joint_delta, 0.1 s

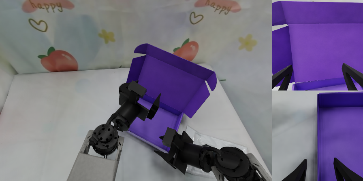R joints 28 -5 18 121 38 -35 52, 328 18 58, 37 60 -71, 85 -53 0, 47. L joints -17 13 -12 -111 4 9 24, 496 54 153, 76 -63 -14, -64 -77 -2, 89. Camera 261 129 540, 52 -8 -85, -8 -100 5

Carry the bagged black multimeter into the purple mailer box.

R508496493522504493516511 L483516501473499523515500
